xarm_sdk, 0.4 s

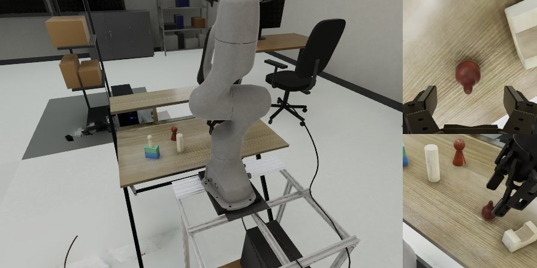R 229 -77 61, -26 30 -92, -77 -64 1, 66. Camera -562 304 663, 77 -29 -57, -35 -94 0
arm.set_servo_cartesian([229.2, -77.0, 60.9, 179.4, 23.2, -50.6])
arm.set_gripper_position(662)

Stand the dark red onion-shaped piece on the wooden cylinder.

arm.set_servo_cartesian([228.2, -72.6, 28.1, 179.8, 24.2, -50.2])
arm.set_gripper_position(663)
